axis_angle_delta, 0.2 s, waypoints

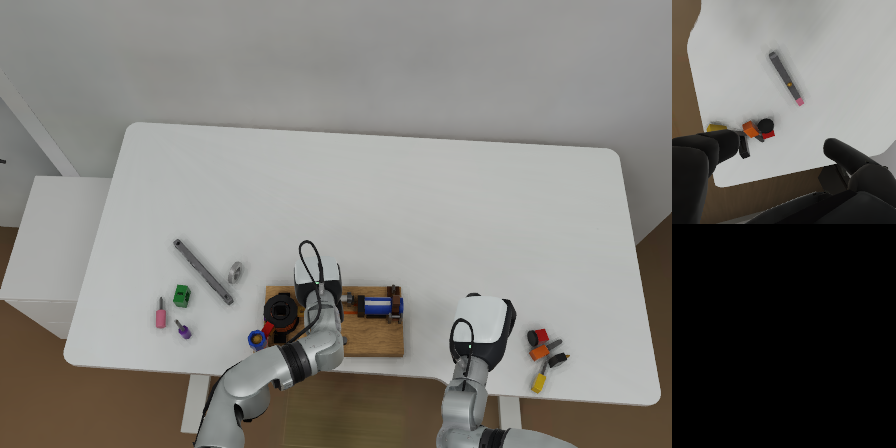R 311 -292 172, 30 -40 -86, 95 9 29, 65, tips -9 69 197, -14 154 200, -17 98 120, -37 101 116, -58 103 121. L 408 -28 55, 6 -12 -99, 99 10 5, 0, tips -6 97 190, -6 112 193, 5 92 124, 26 97 121, 46 101 126. Camera -3 -30 1193, 45 0 -89, 0 -100 0

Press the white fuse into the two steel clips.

right rotation: -0.57 -0.81 0.15 0.1; gripper: 7.2; thumb: 0.0 0.1 0.0; index: 0.0 -0.1 0.0
left position: 0.0 -0.2 -0.7; rotation: -0.22 -0.05 -0.97 0.6
